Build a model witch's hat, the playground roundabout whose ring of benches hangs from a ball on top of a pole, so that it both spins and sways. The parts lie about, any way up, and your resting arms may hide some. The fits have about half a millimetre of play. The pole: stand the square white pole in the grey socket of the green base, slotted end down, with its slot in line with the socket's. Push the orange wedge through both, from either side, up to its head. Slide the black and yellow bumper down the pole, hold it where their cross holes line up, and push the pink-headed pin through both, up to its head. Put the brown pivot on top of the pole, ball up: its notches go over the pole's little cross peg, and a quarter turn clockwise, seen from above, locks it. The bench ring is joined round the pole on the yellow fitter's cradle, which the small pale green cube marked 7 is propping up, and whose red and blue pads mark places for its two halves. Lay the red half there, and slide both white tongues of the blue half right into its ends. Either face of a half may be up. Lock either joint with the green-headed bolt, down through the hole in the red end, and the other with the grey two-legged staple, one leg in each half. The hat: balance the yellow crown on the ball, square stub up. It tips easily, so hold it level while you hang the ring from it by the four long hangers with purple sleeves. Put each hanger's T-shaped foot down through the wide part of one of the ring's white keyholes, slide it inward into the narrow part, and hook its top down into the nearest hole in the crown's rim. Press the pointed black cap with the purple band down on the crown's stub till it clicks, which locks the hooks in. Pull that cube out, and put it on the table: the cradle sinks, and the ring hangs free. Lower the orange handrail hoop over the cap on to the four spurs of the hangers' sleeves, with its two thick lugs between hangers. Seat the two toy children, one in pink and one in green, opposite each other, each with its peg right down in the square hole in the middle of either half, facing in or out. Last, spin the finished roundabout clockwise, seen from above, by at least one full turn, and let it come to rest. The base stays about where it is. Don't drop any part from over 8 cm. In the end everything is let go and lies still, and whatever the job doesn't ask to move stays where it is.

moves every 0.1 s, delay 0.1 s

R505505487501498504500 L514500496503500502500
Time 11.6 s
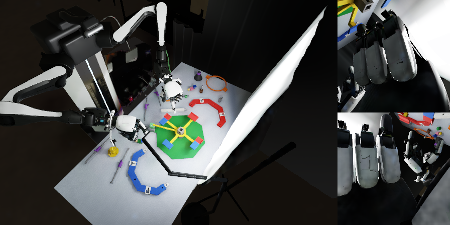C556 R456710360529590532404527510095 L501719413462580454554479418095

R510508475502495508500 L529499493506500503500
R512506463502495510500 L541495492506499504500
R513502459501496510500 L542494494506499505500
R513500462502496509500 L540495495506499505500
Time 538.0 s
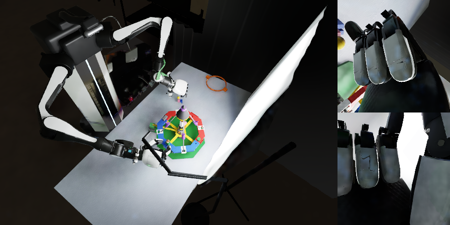C556 R494717349564498577423497564033 L514739447495598483600504494055

L509514503501497493478
L508514500501497493483
L504510498501498496491
L500505495501500499495
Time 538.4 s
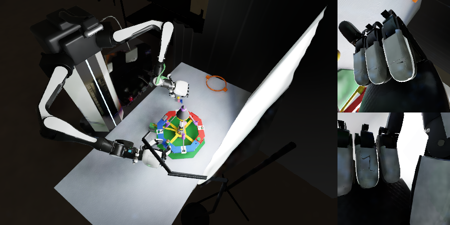C556 R494717349564498577423497564033 L518743448504598482600495498034

L499500492
L499499491
L500498490
L500499491
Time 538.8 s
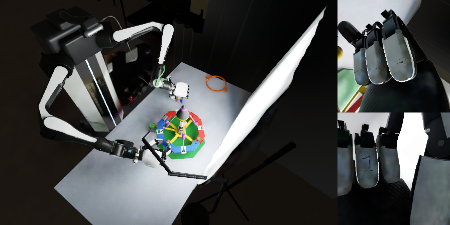C556 R494717349564498577423497564033 L518743446505598483600494498032

L499499491
L499499494
L499499496
hold
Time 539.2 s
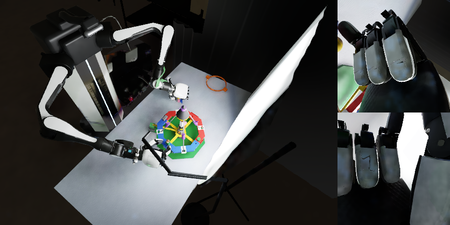C556 R494717349564498577423497564033 L518743443505598483600494498032

L500500499500499500470
L500500500500499500470
L500500500500500500483
L500500500500500500490
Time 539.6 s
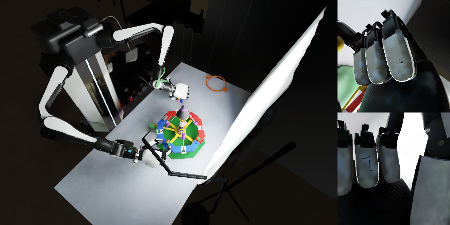C556 R494717349564498577423497564033 L518743443505598483600494498014

L500500500500500500490
L500500500500500500490
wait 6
R500501500 L502487499499501500490
L505474499499503500490
L512475492498509500490
L519481489497514500490
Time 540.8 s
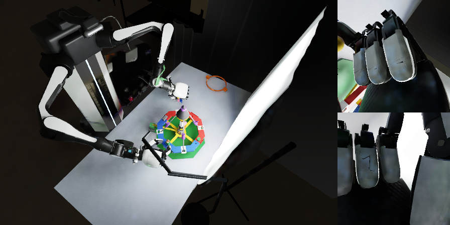C556 R494717349564498577423497564033 L518738441503598483600496493014

L521485486497518500490
L523485486498518499490
L524485486498518499490
L525485485498519499490
